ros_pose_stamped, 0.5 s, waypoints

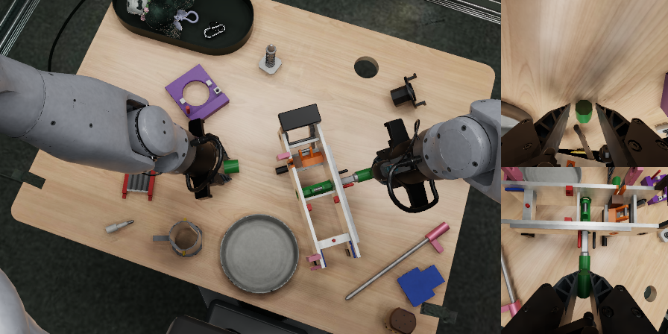R 397 -100 84, 1 35 -94, 79 57 22, 10. L 341 151 14, 22 -45 -87, 90 43 0, 39. Camera 93 23 937, 27 9 -96, 33 -95 0
right_pose: {position: {x: 0.3972, y: -0.1002, z: 0.0836}, orientation: {x: -0.436, y: -0.882, z: -0.163, w: 0.075}}
right_gripper: {position: 0.0102}
left_pose: {position: {x: 0.3412, y: 0.1506, z: 0.0145}, orientation: {x: 0.514, y: 0.818, z: -0.137, w: 0.219}}
left_gripper: {position: 0.0392}

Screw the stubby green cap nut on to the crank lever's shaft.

right_pose: {position: {x: 0.3971, y: -0.1000, z: 0.0837}, orientation: {x: -0.436, y: -0.882, z: -0.162, w: 0.075}}
right_gripper: {position: 0.0000}
left_pose: {position: {x: 0.3424, y: 0.1507, z: 0.0136}, orientation: {x: 0.516, y: 0.816, z: -0.136, w: 0.221}}
left_gripper: {position: 0.0000}
